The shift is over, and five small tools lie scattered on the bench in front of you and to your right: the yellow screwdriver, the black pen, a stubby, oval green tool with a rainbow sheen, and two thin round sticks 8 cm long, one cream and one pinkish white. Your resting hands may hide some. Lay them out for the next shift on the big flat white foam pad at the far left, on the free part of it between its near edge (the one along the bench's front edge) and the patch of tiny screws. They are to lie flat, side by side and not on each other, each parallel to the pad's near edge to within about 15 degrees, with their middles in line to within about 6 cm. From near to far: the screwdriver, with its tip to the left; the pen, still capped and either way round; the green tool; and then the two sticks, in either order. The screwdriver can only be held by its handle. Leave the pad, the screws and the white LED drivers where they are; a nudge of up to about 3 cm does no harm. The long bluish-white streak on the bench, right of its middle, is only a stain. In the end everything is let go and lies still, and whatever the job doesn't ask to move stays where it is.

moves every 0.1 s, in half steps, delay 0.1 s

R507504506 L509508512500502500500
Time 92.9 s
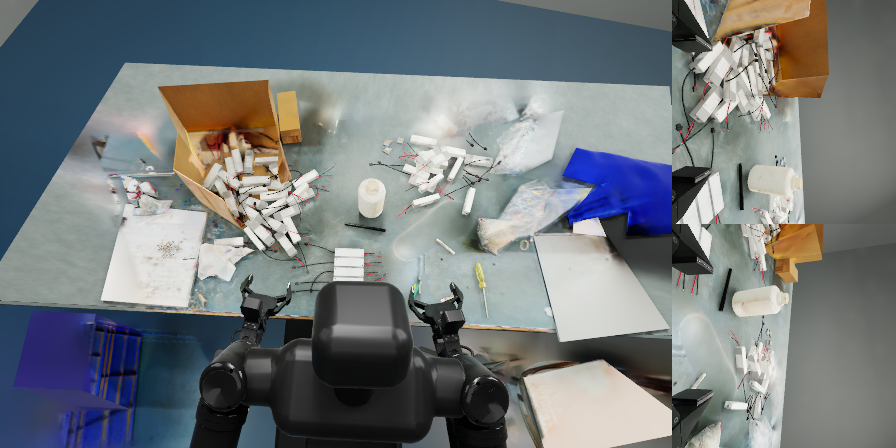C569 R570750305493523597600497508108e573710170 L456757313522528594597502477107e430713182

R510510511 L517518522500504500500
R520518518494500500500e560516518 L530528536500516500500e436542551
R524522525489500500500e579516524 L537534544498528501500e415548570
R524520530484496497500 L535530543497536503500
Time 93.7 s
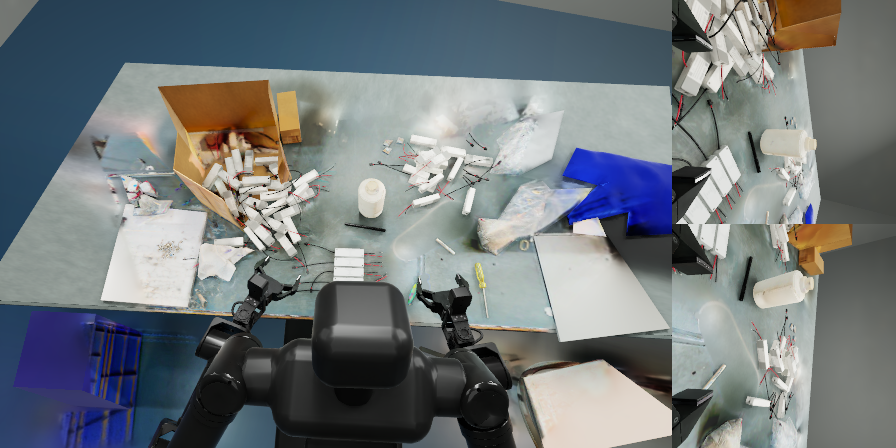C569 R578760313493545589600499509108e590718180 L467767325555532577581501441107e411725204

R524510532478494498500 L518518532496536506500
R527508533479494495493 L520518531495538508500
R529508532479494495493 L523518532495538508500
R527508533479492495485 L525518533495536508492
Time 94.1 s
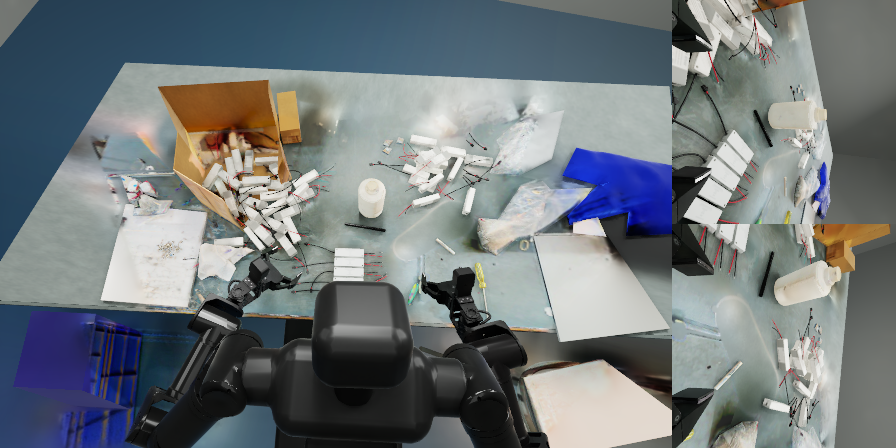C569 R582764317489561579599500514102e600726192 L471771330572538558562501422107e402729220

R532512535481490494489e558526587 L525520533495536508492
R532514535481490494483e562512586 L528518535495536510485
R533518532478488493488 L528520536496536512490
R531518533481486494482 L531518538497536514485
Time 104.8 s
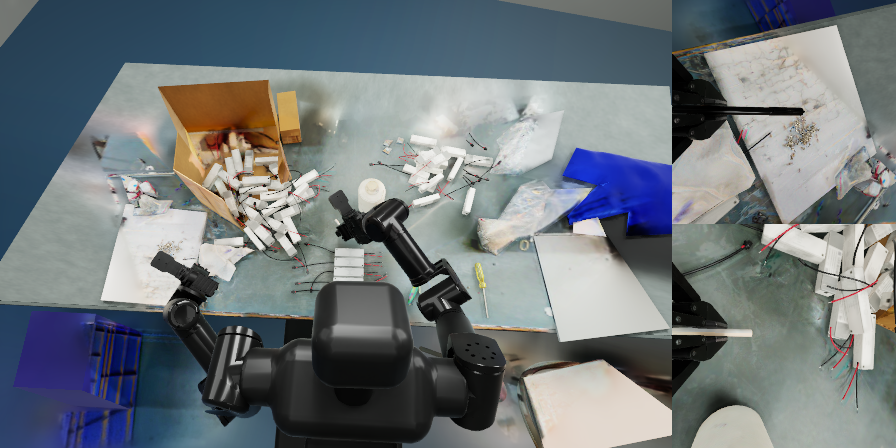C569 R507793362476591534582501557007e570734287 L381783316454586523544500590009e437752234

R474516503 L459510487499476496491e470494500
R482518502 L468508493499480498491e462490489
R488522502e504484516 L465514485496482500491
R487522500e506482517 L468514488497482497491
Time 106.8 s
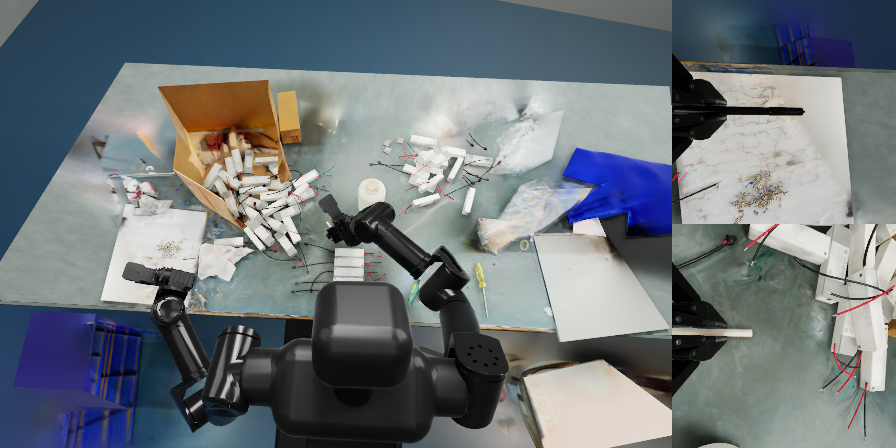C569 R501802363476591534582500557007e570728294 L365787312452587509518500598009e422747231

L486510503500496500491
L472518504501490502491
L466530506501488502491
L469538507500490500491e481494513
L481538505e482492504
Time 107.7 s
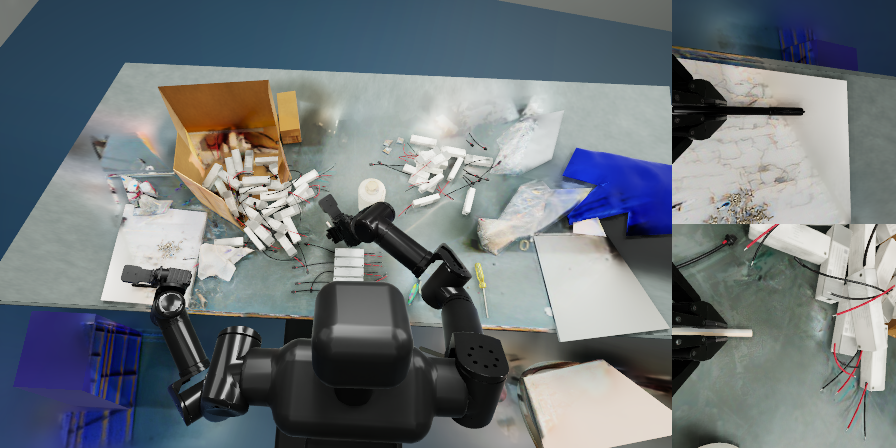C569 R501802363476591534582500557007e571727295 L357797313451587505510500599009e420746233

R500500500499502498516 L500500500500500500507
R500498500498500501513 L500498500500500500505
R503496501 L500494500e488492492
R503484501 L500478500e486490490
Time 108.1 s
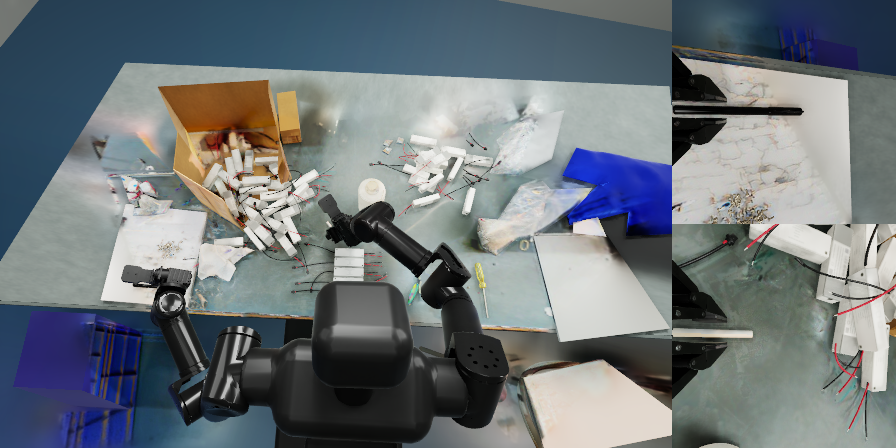C569 R501802363477591533582500557021e572726295 L358797313451587505510499600016e419746233

R497472499e513484512 L499462498
R514452493e538486505 L533448509501504502500
R537442484 L562440518501508502500
R547458476503496501500 L577458525500524500500
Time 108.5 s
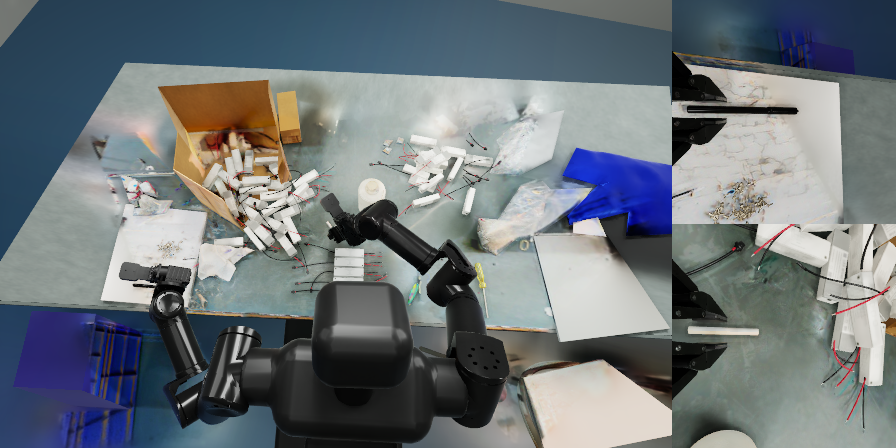C569 R504797361478592533582500557022e576725295 L362789313451587505511500599016e418745231

R542474474501492502500 L571476525499534498500e481484471
R543484471498490501500 L564488517499538498500e468474465
R543484473498488501500 L559488515499540498500
R543484471498486501500 L562490513497540499500
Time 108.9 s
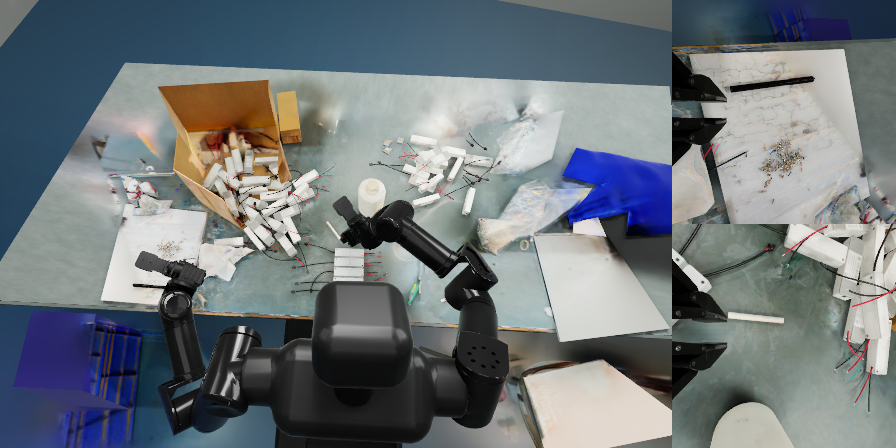C569 R514792355476592531579500561022e587724292 L376784318455588517534499594016e415742227

R543486471499484498500 L561488516497538499500
R543486473499482498500 L568492517497530497500e470480494
R545488473499478498500 L569492519497524497500e471482502
R546488475499478498500 L571494519497520497500
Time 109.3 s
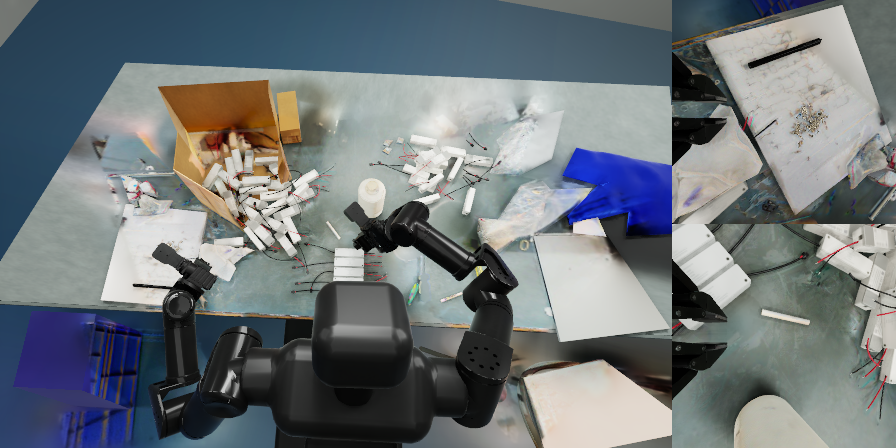C569 R525791348473593525570501572022e599720289 L391782322463589526557500582016e410739226

R545490473499478498500 L571496519497516497500
R545490473500478496500 L574496522499514496500e484496521
R545490473500480496500 L575494524498512494500e466482523
R543492471499480498500 L573498520497512497500
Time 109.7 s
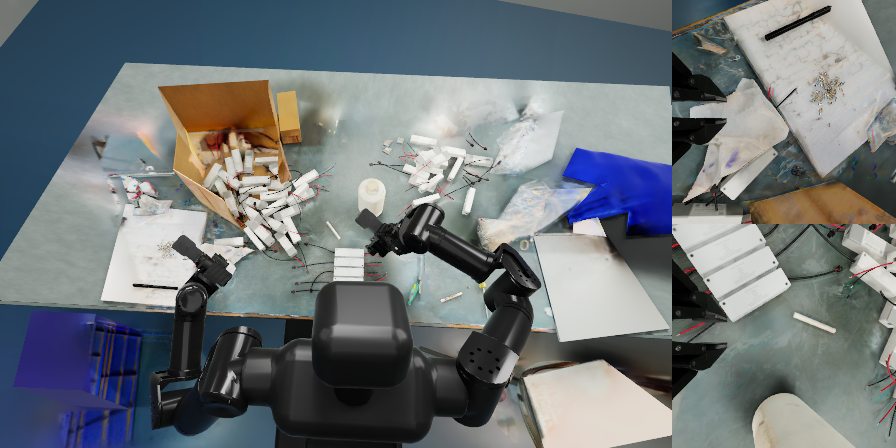C569 R535790343472594520558500581022e609713287 L405781326468591527564499577016e406736230

R545494471499478498500e547456483 L573500520497510497500
R545494471499478498500 L573500520495510498500e425442557
R545494473499478498500 L571500519495510498505e429438573
R545496471499478498500 L573500520495510498505
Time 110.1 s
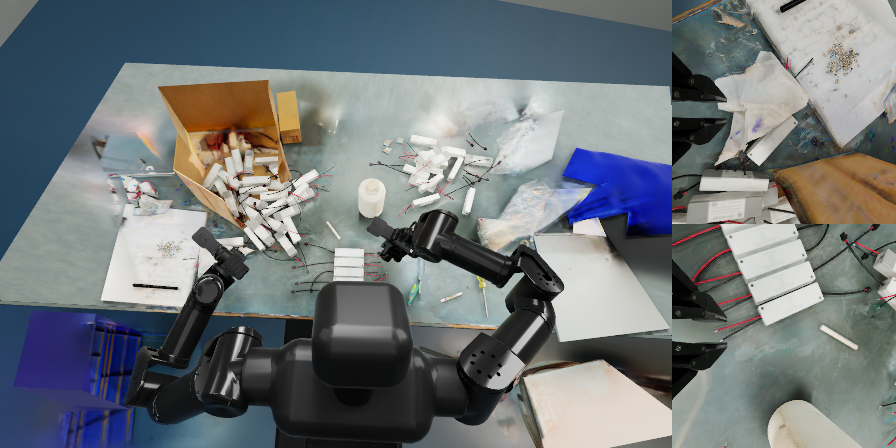C569 R545789337471595514545500589022e618706283 L419781330472592526568500574017e395728240

R545496471499480498500 L573500520497508497500
R544496469499480496505 L572498522497508497500
R546496468499478496505 L575498524497508497500e485460599
R542496470499478498500 L572496527497506499500e494464600
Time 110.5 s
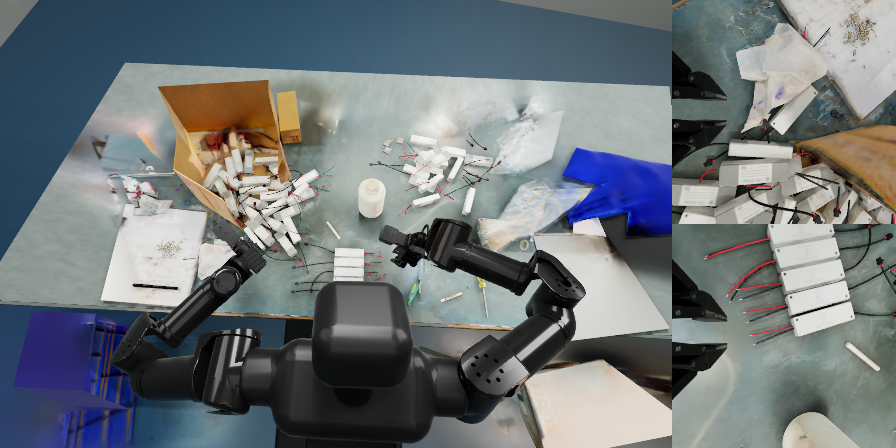C569 R555789331472596509531500595025e625700277 L434781334476594525571500571021e390721257

R545498471499480498500 L570496528497506499500
R544498469499480498500 L570496528497506497500
R544498469499480498500 L566494529
R544500469499478498500 L569496530499504498506
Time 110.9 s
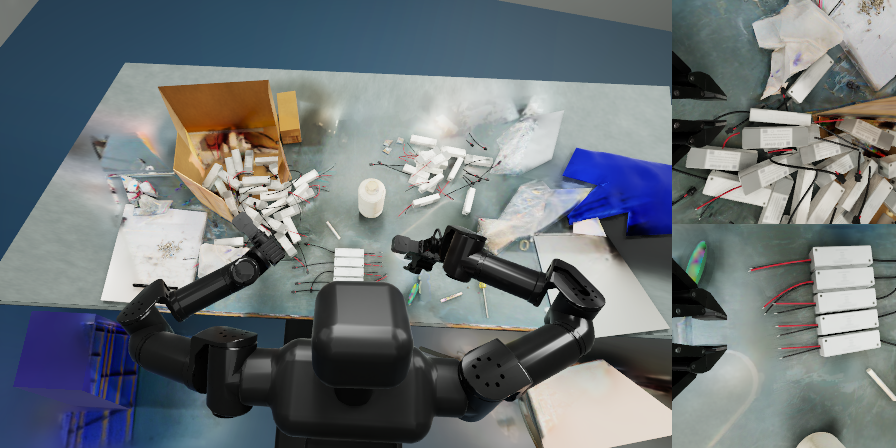C569 R566789325473596504516500599026e630695270 L447781339478595523572500569021e392716275

R544500469499478498500 L571496529497506497506
R544500469499480498500e521490454 L571496529497506497500
R544502469499480498500e519492453 L569498530497506499500
R541504468500480500500 L569502530497506499500
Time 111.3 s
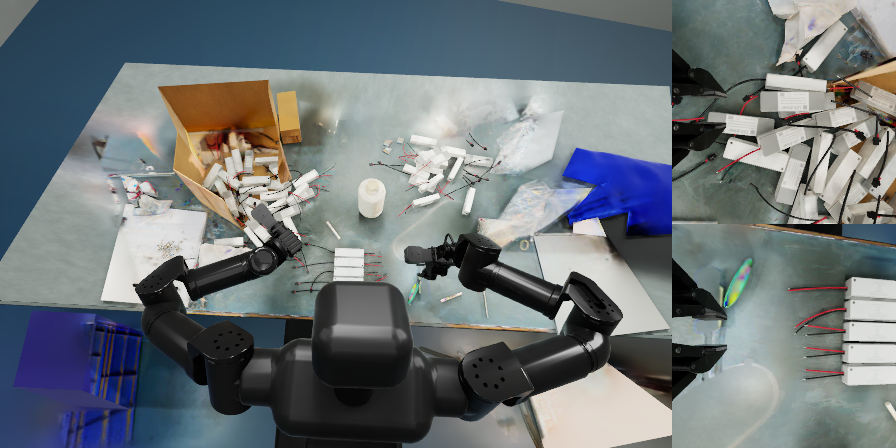C569 R576790319476597500501500600026e634692262 L462782343481596521575500566026e400715288

R542504470500480500500 L566504529497506497500
R546506468499480498500 L565508527497506497500
R547506470501480497500 L567512526497508497500
R545506471499482498500 L568514524497508497500e553492546
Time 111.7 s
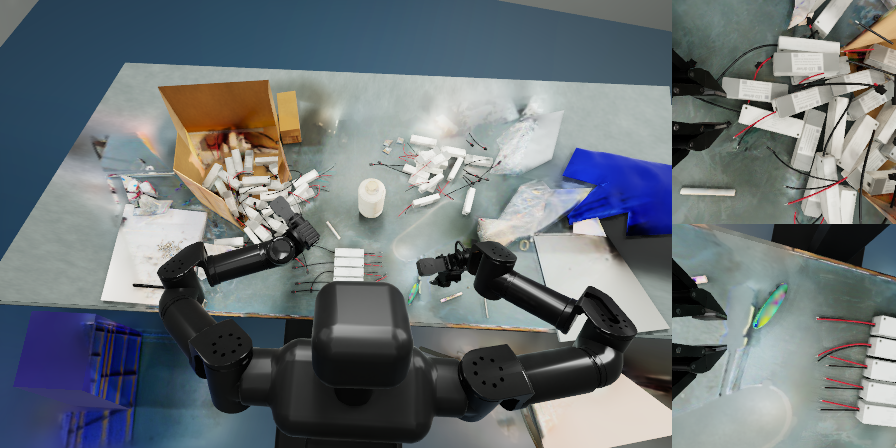C569 R586791313478598497485499599026e637689254 L475784349484597519578500563026e410716297

R545508471500484500500 L567518526497506497500e554486548
R543510471500486500500 L562516530500506500500
R545510471500488500500 L562522528500506500500
R541510472500490500500 L560524523497506499500
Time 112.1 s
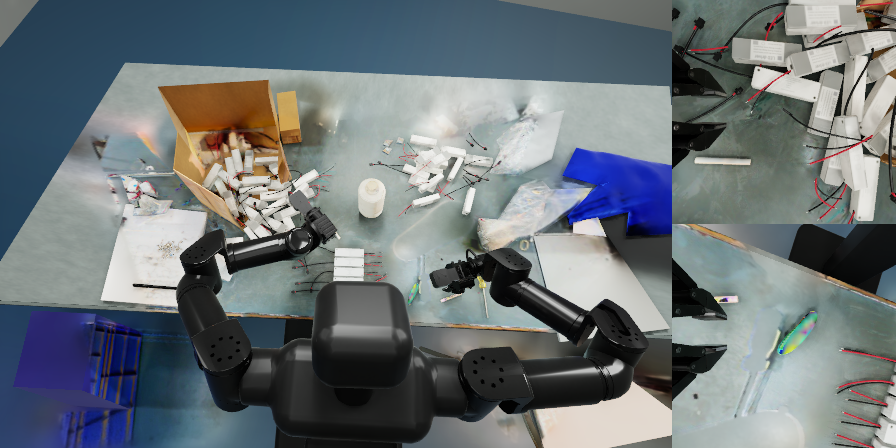C569 R595793307480598495474500597026e638687248 L488788353487598518580500560026e421716305

R525506482 L537516514e537486525
R518504485 L530512512e531480525
R514504486501496502500 L530510517503502501500
R519504487 L533512514
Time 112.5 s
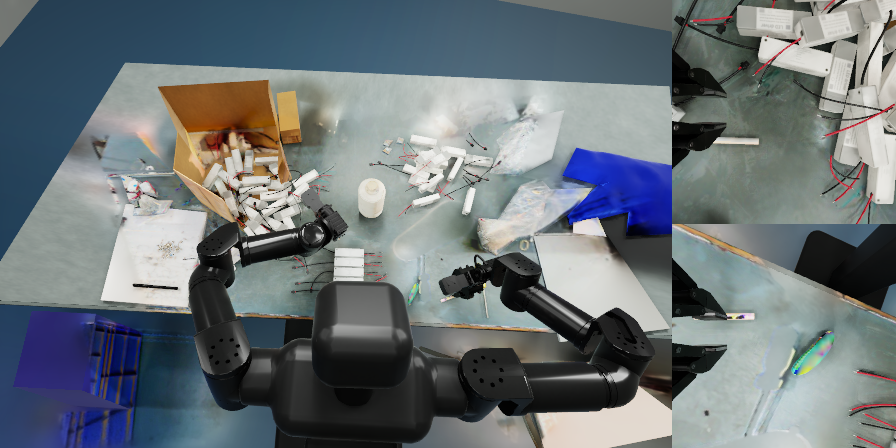C569 R602794304482598494471500596026e639686245 L496791356488598517581500558026e429715309

R511502490 L525510510500502500500
R506502493 L515506507e519482516
R502502495 L515504505e517478517
R500500496 L510500511
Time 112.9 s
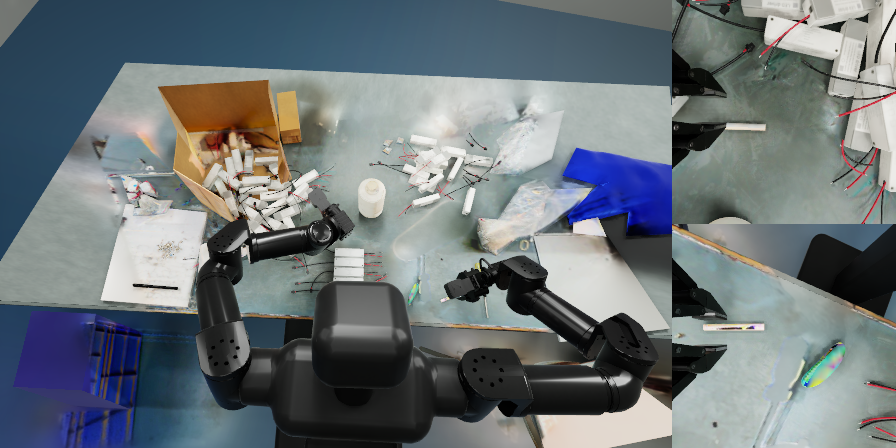C569 R604795302482598494471500596026e639685243 L500793357488598517581500558026e434714311

R502500495 L515502507
R500500496 L515504505
R501502497 L515504505e519486512
R501502497 L515506505e517482513
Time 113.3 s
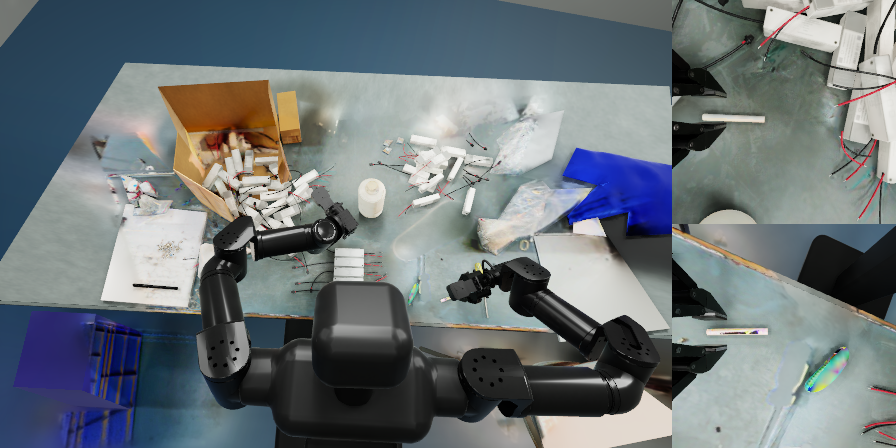C569 R606795301482598494471500596026e639685242 L503795358489598516581500558026e437713312

R499500498 L507500508
R496498500 L501498504
R492498501
R492498501
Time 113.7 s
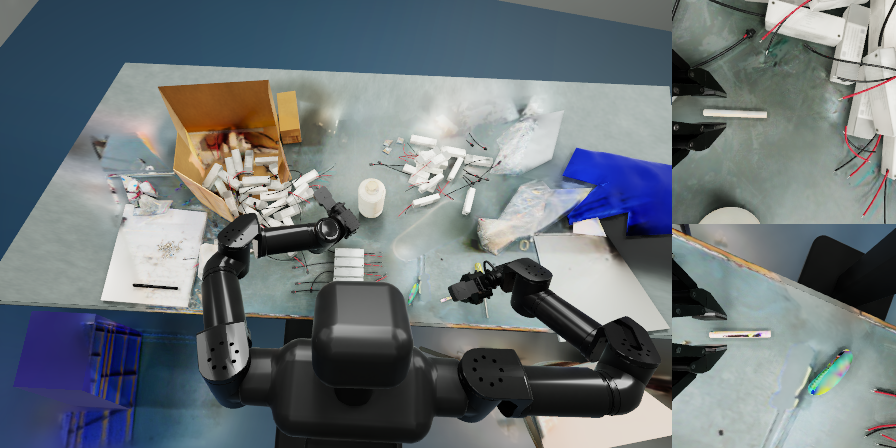C569 R607795301482598494471500596026e639685241 L503795359488598517582500558026e438711313

R492498501
R494498500
R496498501
hold
hold
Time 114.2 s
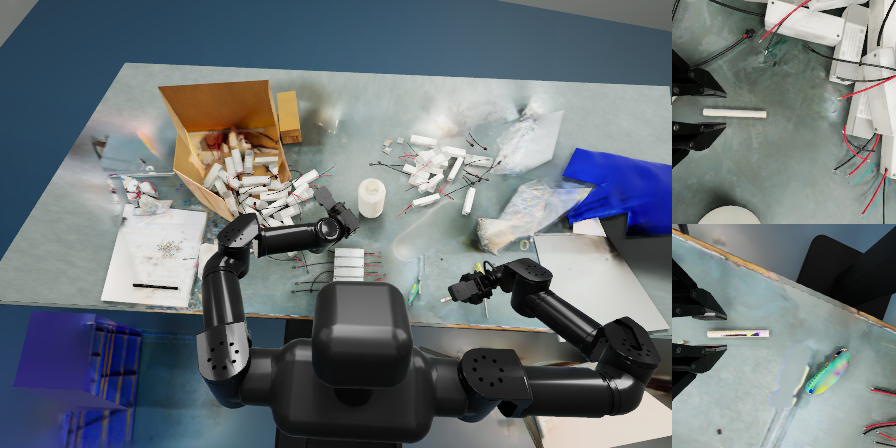C569 R606795301481598494471500596026e639685242 L504795359488598517582500558026e439711313

hold
R486510497499498503500 L497512510500504500500
R476522494499496503500 L492524520498508501500
R476532492 L491532521
R485536493 L493534515
R492530495 L498530505
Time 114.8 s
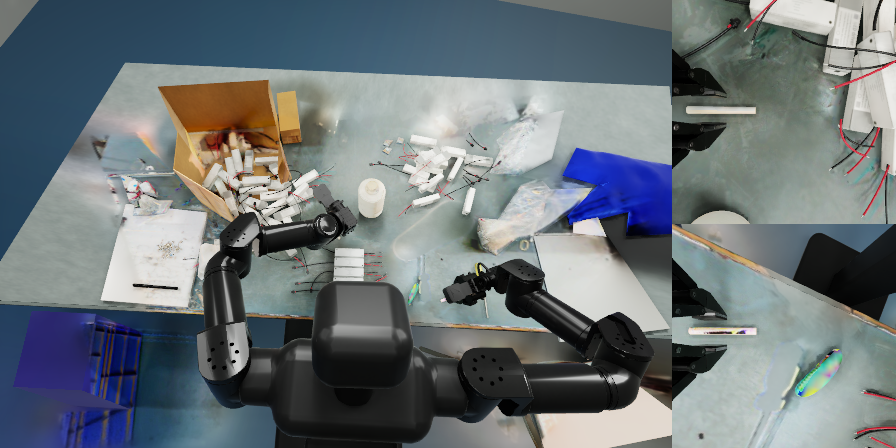C569 R602799300479598494469499595026e639687244 L502799363489598517584500555026e440712313

R499522496 L499524498
R504512499499500498474 L501512497500500500473
R504506499499500498474 L501506497500502500473
R502502499500500500484 L502502499500502500484
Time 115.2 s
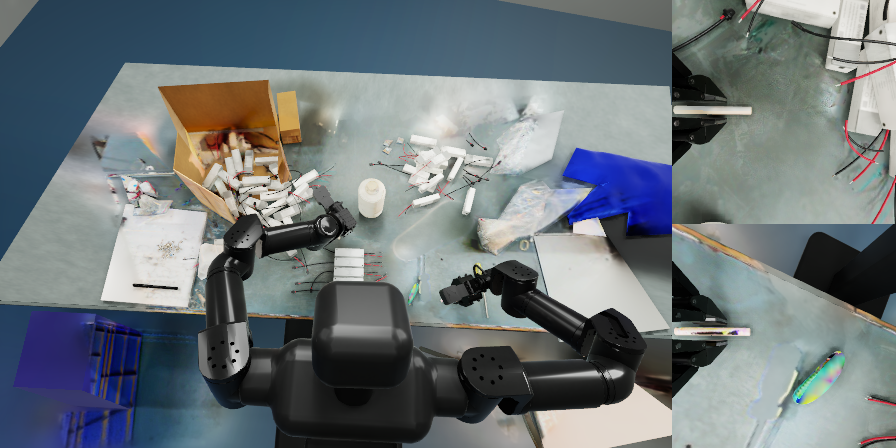C569 R601803300480598494469500595008e638688246 L502802363489598517584500555007e441713313

R502502499500500500493 L502502499500500500494
R502502499500500500493 L502502499500500500494
R502502499500500500493 L502502499500500500494
R502490499 L501490497
R502478499 L499476498
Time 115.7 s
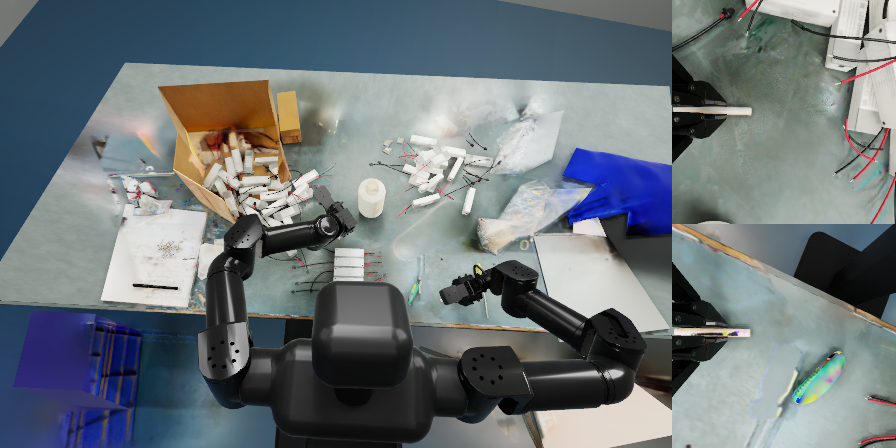C569 R601802299479598493469500595008e639688245 L502802362488598517584500555007e441712313

R501452502 L501452502
R500434506 L502432506
R501454508 L504452505
R498482507 L502480506
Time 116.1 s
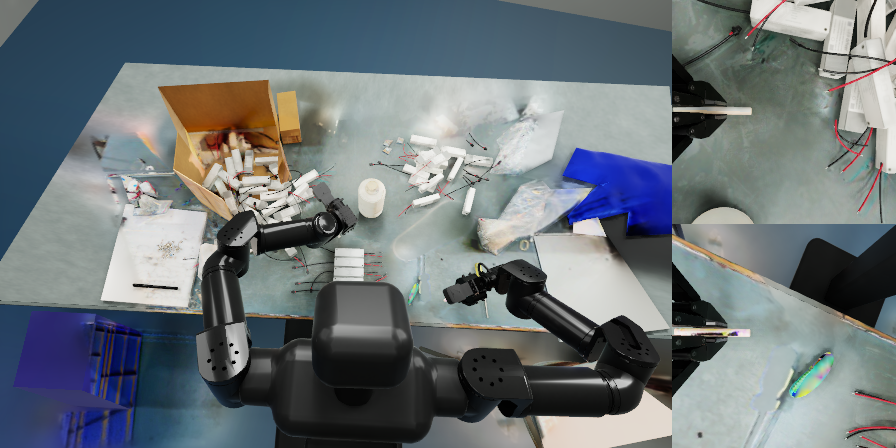C569 R602794299480598493469500595008e639685242 L502794362488598517584501555007e438710314

R496496501
R499496503
hold
hold
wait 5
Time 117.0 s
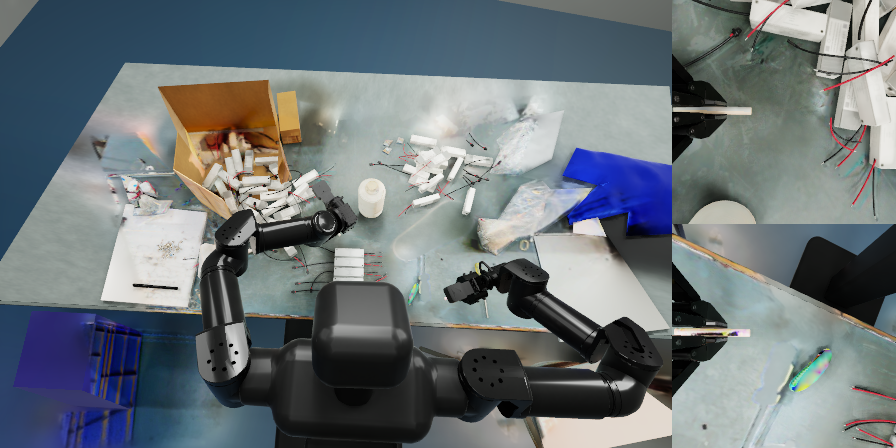C569 R602793299479598494469500595008e639685241 L502793363489598517584500555007e437709314

R484498510 L475488490
R471496519500502500493 L448476481
R474496516 L459482487
R473496519500504500493 L462482484500498500494
R467496525499508498493 L451476477500496500494
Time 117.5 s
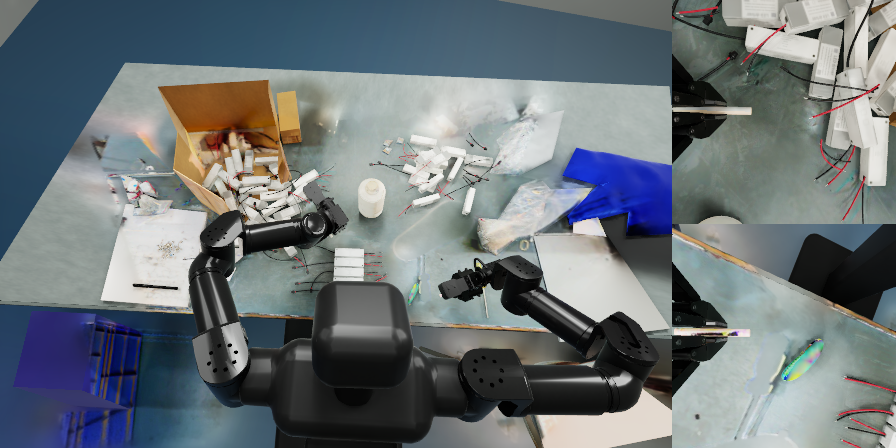C569 R597792302480598494472500596008e639686244 L494789359488598517583501555007e427706312

R454492532500508500493 L437472479502492499494e438468489
R453492530501512502493 L442472477502492499494e442466487
R455494529500516500493 L438476476500492500494
R456494531500518500493 L435480473500490500494
